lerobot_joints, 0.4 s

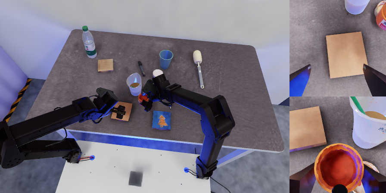R joints 37 105 68 -18 -21 -30, 325 7 65, 20 60 -78, 95 -31 1, 60. L joints -45 65 45 -41 -19 -30, 228 154 115, 55 -10 -83, -18 -98 0, 79. Camera -159 -29 879, 52 3 -85, 11 -99 3
{"right_j1.pos": 36.7, "right_j2.pos": 104.9, "right_j3.pos": 67.5, "right_j4.pos": -18.4, "right_j5.pos": -20.7, "right_j6.pos": -30.2, "right_grip.pos": 66, "left_j1.pos": -45.2, "left_j2.pos": 64.7, "left_j3.pos": 44.8, "left_j4.pos": -41.2, "left_j5.pos": -18.6, "left_j6.pos": -29.6, "left_grip.pos": 87}

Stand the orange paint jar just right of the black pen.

{"right_j1.pos": 27.2, "right_j2.pos": 100.7, "right_j3.pos": 62.2, "right_j4.pos": -19.1, "right_j5.pos": -24.2, "right_j6.pos": -34.2, "right_grip.pos": 20, "left_j1.pos": -45.2, "left_j2.pos": 64.7, "left_j3.pos": 44.8, "left_j4.pos": -41.2, "left_j5.pos": -18.6, "left_j6.pos": -29.6, "left_grip.pos": 88}
